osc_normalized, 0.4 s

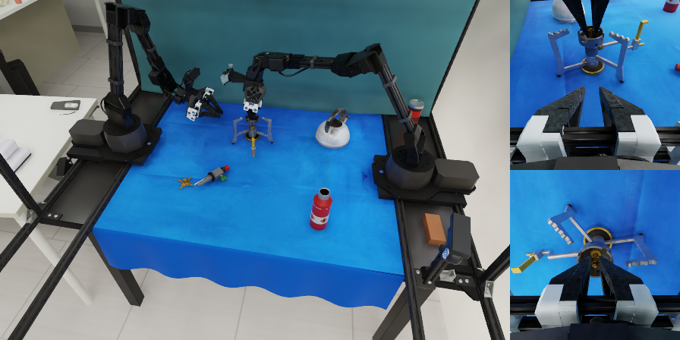R 150 57 95, -9 16 -98, 100 3 -8, 9. L 171 182 79, -17 -94 -31, -98 18 -1, 18. Camera -819 -128 792, 70 13 -70, 17 -99 -1

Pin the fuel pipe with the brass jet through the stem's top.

[0.005, 0.000, -0.041, 0.000, 0.000, 0.000, 1.00, 0.000, 0.000, 0.000, 0.000, 0.000, 0.000, 0.31]
